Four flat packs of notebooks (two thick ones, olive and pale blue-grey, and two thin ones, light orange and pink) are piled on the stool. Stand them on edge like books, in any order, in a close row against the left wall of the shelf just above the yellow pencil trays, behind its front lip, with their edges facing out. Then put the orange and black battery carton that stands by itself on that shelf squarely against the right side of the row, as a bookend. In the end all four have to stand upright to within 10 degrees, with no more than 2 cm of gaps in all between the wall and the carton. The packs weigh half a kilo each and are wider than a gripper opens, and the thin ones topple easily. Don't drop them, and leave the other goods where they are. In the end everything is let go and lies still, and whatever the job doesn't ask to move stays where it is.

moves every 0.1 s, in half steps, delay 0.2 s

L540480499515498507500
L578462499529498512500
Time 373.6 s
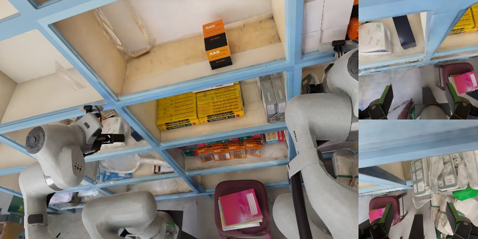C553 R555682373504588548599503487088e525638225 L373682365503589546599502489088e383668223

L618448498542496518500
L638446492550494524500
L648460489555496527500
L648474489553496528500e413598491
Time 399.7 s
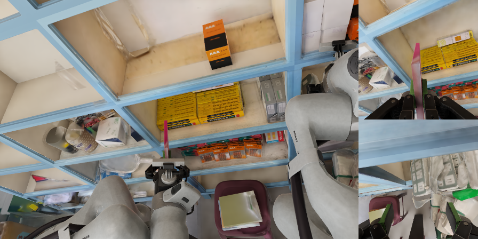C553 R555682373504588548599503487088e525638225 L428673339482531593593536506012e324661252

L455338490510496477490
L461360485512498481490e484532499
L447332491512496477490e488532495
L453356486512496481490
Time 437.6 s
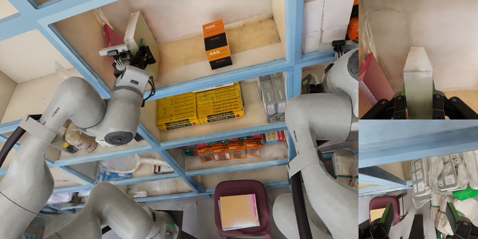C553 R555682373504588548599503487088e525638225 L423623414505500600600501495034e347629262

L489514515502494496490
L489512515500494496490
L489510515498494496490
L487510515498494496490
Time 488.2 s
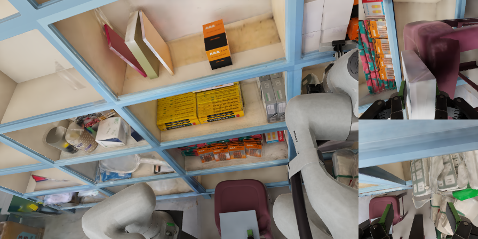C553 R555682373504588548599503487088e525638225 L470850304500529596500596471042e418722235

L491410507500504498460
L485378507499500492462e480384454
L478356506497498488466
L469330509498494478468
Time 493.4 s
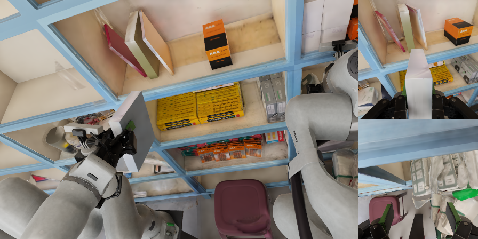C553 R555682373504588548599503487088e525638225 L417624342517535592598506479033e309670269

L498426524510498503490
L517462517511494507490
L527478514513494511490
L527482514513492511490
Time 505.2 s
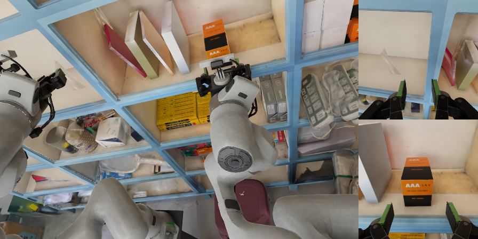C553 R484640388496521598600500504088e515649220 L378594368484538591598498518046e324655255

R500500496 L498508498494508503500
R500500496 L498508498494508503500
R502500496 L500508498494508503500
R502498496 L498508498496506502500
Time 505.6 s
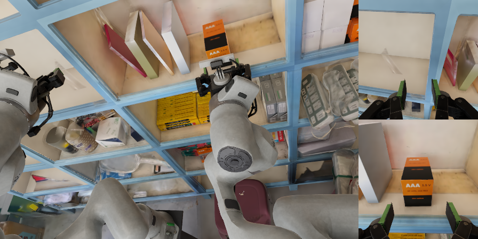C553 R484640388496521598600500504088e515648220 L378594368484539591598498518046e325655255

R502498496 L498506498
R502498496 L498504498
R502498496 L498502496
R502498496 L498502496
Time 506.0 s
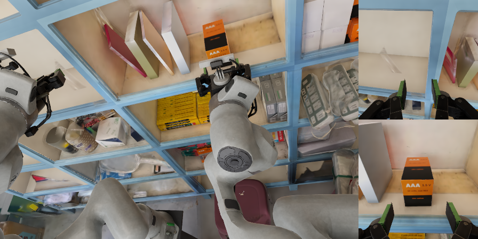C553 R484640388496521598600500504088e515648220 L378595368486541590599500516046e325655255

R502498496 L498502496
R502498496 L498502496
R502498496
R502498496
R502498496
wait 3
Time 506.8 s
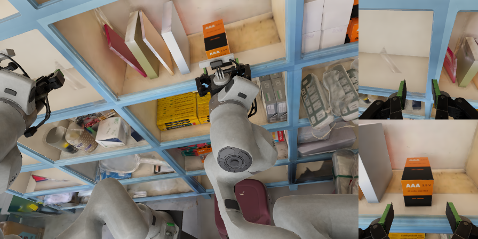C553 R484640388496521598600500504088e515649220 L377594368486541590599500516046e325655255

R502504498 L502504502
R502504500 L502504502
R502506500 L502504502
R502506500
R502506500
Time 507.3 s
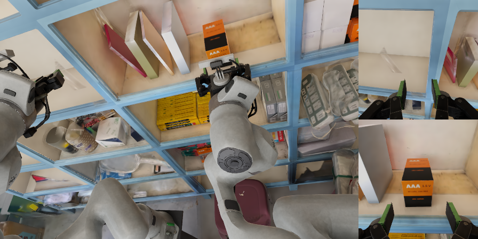C553 R484640388496520598600500504088e515649219 L377595368486541590599500516046e325655255

R502504500
R502504500
R502504500
R500508524
R496512551
R494514575
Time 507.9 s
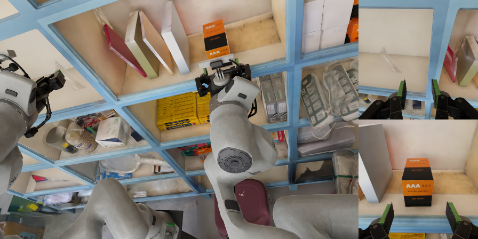C553 R484640388496521598600500504088e515649220 L377595368486541590599500516046e325655255

R490516597
R486516612
R480512618500500500500
R477506608
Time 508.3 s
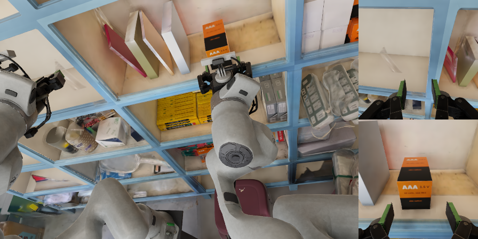C553 R485643395497521598600500503088e511643225 L377595368486541590599500516046e325655255

R476502596
R478496570
R480494550
R483494536
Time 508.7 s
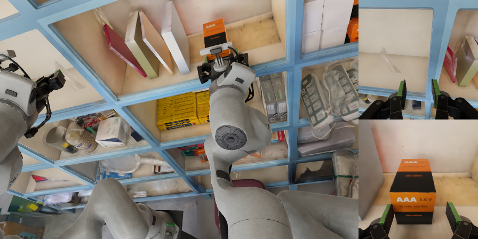C553 R484645405498521598600499502088e505635235 L378595368486540590599500515046e325655255

R486492529
R488492527502498502460
R488492527502498502460
R490494525500498502460
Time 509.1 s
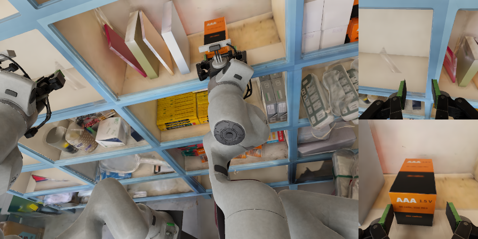C553 R484645406498521598600499503088e504633238 L378595368486540590599500515046e325655255

R496498522500500500460
R497500516500500500460
R497502506500500500460
R496502498500500500464
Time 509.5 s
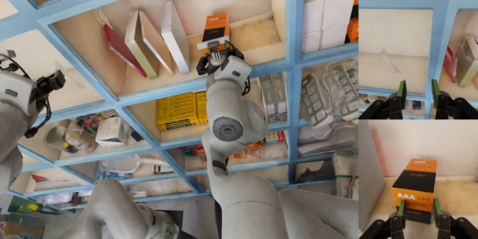C553 R483644410497520598600500503036e503632240 L378595368486540590599500515046e325655255

R497500494500498498480
R497500492500500498492
R499500492
R499500492
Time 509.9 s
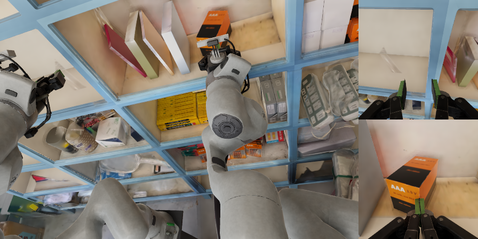C553 R483644411497521598600500503000e502631242 L378595368486540590599500515046e325655255

R499500492
R499500492
R499500492
R499500492
R499500492
R498480480
R497460470
R492460449
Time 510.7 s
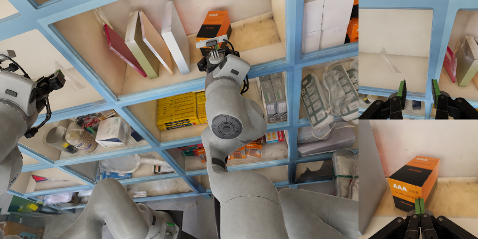C553 R481644410496521598600500504000e503631240 L378595368486540590599500515046e325655255

R486466429500504500500
R466482431
R451494442502506502500
R441502463502506502500
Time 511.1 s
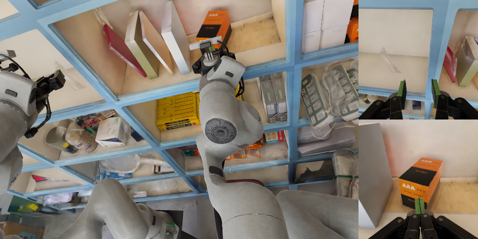C553 R477640403496522598600500504000e504636235 L378595368486540590599500515046e325655255

R436506483502506500500
R450502498
R462494507
R473490512502504502500
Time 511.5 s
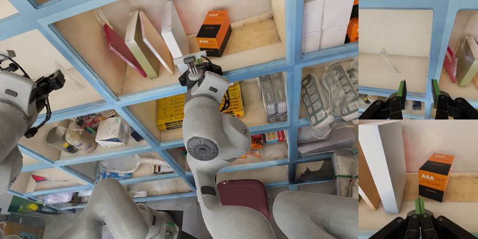C553 R467641397496521598600499504000e503642229 L378595368486540590599500516046e325655255

R477490512
R477492510
R475494508500502504500
R473494508
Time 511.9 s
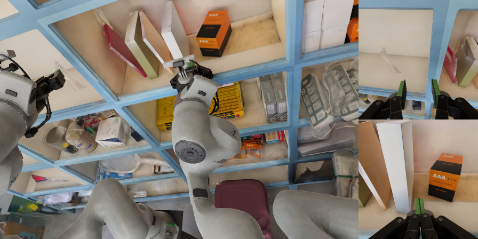C553 R461641397496521598600498504000e499644229 L377595368486540590599500516046e325655255

R471492509500500504500
R471492509
R471494511
R471494511500500502500
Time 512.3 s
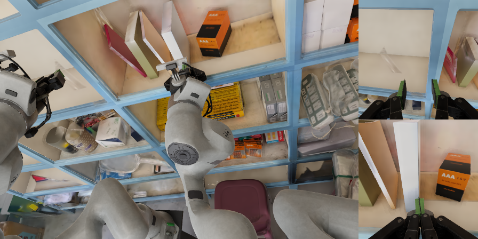C553 R455642396495521598600499506000e498645230 L377595368486540590599500516046e325655255

R471494513
R471494513
R469494513
R467494513500500504500
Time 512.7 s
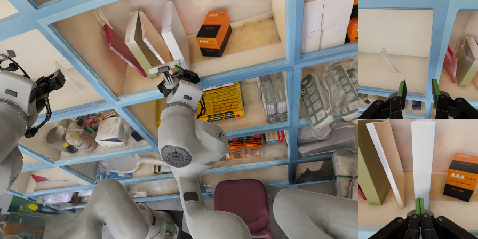C553 R450642396494521598600498507000e496645230 L377595368486540590599500516046e325655255

R467494515
R467494515
R467496515
R465494515
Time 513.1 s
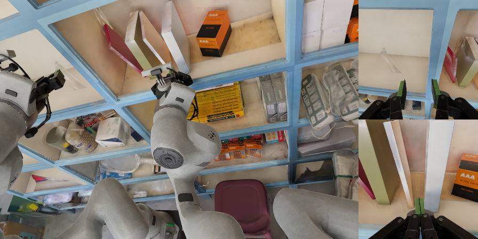C553 R444642396493520598600498508000e494646231 L377595368486540590599500516046e325655255

R465494515
R465492515498500504500
R465492515
R465492515
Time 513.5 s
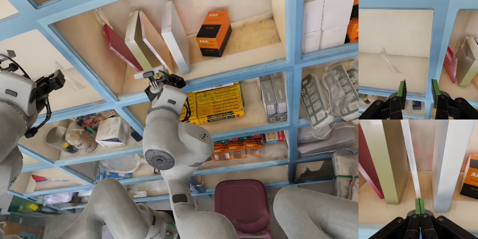C553 R439643396492521598600498508000e492647232 L377595368486540590599500516046e325655255

R463494517
R463494517
R463494517
R463492517
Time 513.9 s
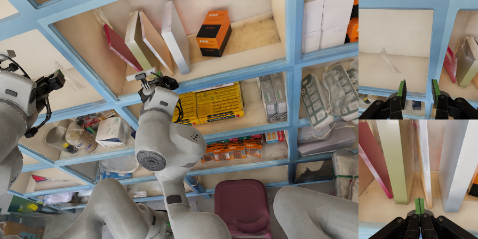C553 R432643396492521597600498509000e489647234 L377595368486540590599500516046e325655255

R463492517501500506500
R463492517
R463492517
R463490515
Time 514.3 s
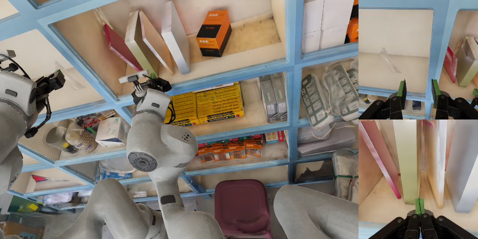C553 R427643396491521597600498509000e487648235 L377595368486540590599500516046e325655255

R463490515
R463488515
R463488515500500504500
R465488515
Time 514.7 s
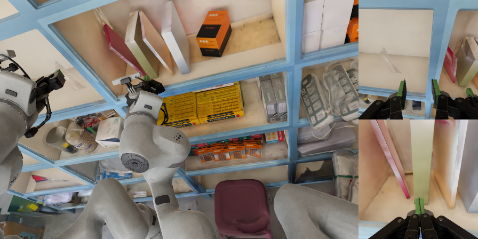C553 R421644396491521597599498510000e484649237 L377595368486540590599500516046e325655255

R465488515
R467488515
R469488517
R475486516
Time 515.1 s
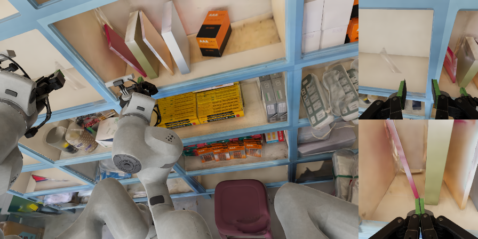C553 R415645396490522597599498511000e482649239 L377595368486540590599500516046e325655255

R485486515503502506500
R487484515503500506500
R487486515
R485484513
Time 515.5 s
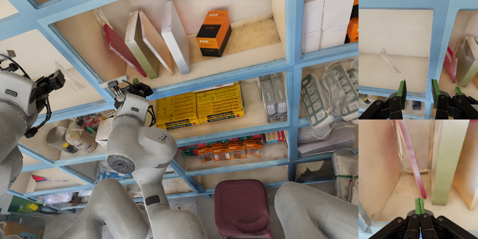C553 R411645396489522597599498511000e480650240 L377595368486540590599500516046e325655255

R483484514
R487484515
R493484515
R499484514503502506500
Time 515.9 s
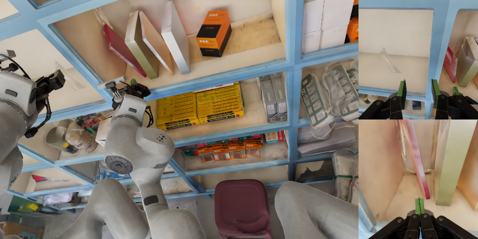C553 R408645396489522597599498512000e480650241 L377595368486540590599500516046e325655255

R503484514503502506500
R503484514503502506500
R503486512
R501488508
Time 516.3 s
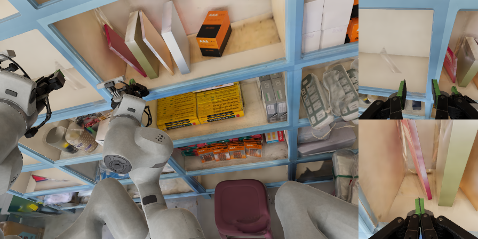C553 R408645397489522597599500512000e479650242 L377595368486540590599500516046e325655255

R500492504
hold
hold
hold
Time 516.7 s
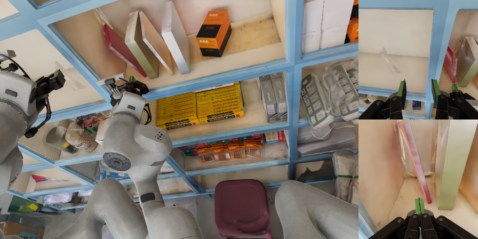C553 R408643398489521597599501511000e478651242 L377595368486540590599500516046e325655255

hold
hold
hold
R531502491500502500500
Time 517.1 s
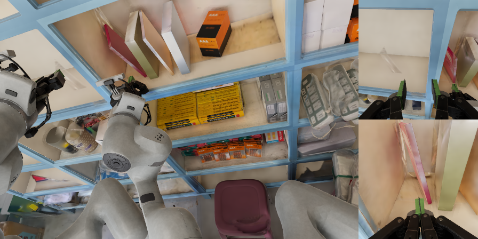C553 R408643398489520597599500511000e477652242 L377595368486540590599500516046e325655255

R561502485500506500500
R588502476502508500500
R608504471502508500500
R614506468502506500500
R616508470
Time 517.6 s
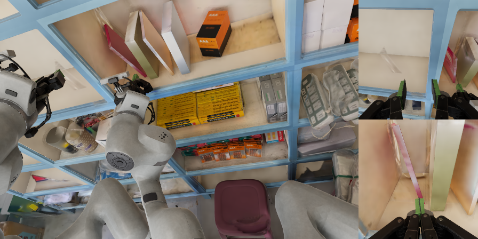C553 R414642398492520598600500508000e479652240 L377595368486540590599500516046e325655255

R614510476500504500500
R615514482
R613516484
R611516486
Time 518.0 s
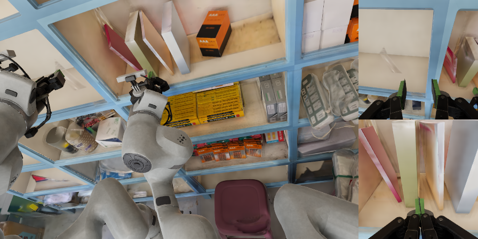C553 R431641396496520598600500505000e485652234 L378595368486540590599500516046e325655255

R609520487498500500500
R607522487
R605526487496500498500
R603528489
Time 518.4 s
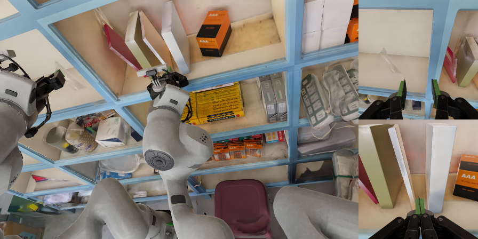C553 R445640396497519598600500503000e490650230 L378595368486540590599500516046e325655255

R601530489496500498500
R597532504
R592534516
R568534520496498496500
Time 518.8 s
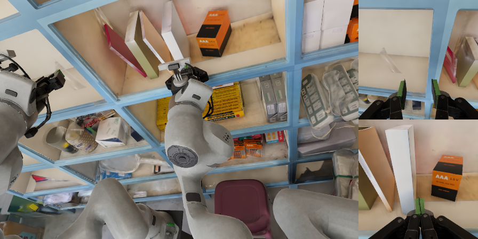C553 R460640395499519598600501501000e496649228 L378595368486540590599500516046e325655255

R547540538494498497500
R529544556492494497500
R516544571492494497500
R513544581490494497500
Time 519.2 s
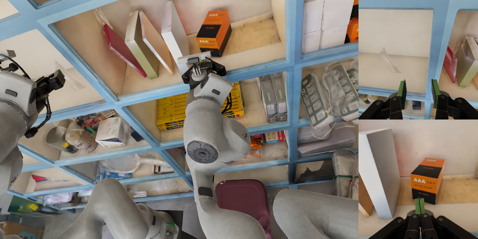C553 R473639398501516599600501498000e497646229 L378595368486540590599500516046e325655255

R505544576490492499500
R492540569490492499500
R485538560490490497500
R485536554490490497500
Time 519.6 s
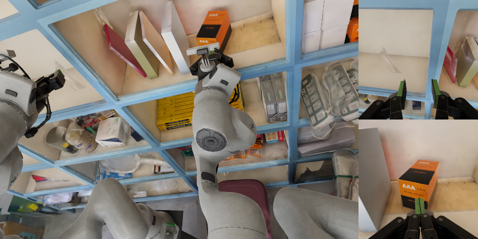C553 R478641405502516599600501497000e495641235 L378595368486540590599500516046e325655255

R490534545490490497500
R497534540492492497500
R501532536492492497500
R503532534492492497500
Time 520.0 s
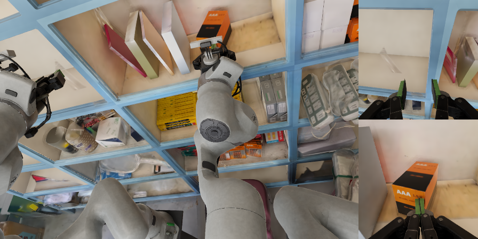C553 R480641410502517599600501498000e495636240 L378595368486540590599500516046e325655255

R503532532492492497500
R498532528490490499500
R499534530490490499500
R499536530490490499500
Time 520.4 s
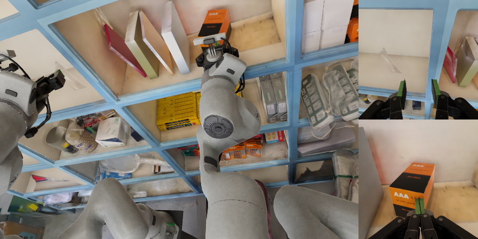C553 R483641412502517599600501497000e495634242 L378595368486540590599500516046e325655255

R497538530490490497500
R494538529490490497500
R490538527490492499500
R488538523490492499500
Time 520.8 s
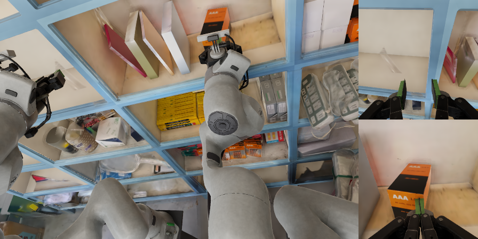C553 R485640414502517599600501498000e496633244 L378595368486540590599500516046e325655255

R484538521490492499500
R484536521492492499500
R484536521492492499500
R484536521492492499500
R486536519492492499500
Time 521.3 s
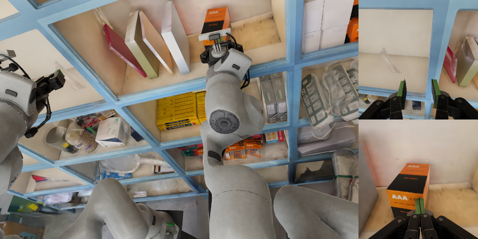C553 R486641415502517599600501498000e497631245 L378595368486540590599500516046e325655255

R489530517492494501500
R493522513492496503500
R493516509494498503500
R493516509494498503500
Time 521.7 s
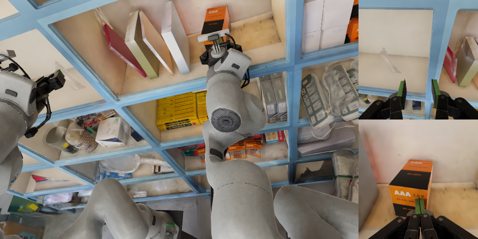C553 R485643416500518598600499500000e498630247 L378595368486540590599500516046e325655255

R493516507494498503500
R494512495494500503520
R494508480494504503520
R490506477494508503540
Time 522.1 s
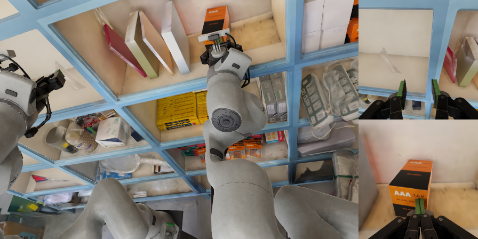C553 R485643416500518598600499500000e498629247 L378595368486540590599500516046e325655255

R490506475494512503528
R486504475496516502540
R484504477498520502530
R484504483500522502540
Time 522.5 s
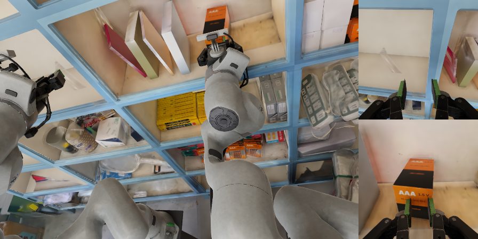C553 R484643416501520598600499500036e497630247 L378595368486540590599500516046e325655255

R489504489500526502534
R497504490500522502527
R502504496500520502517
R504504500502516502500
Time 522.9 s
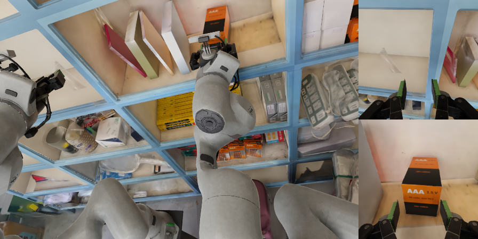C553 R480644415507521597600499493084e491635245 L378595368486540590599500516046e325655255

R504506504500516504500
R503506506500516504500
R502506502500514504500
R504504496500512502500
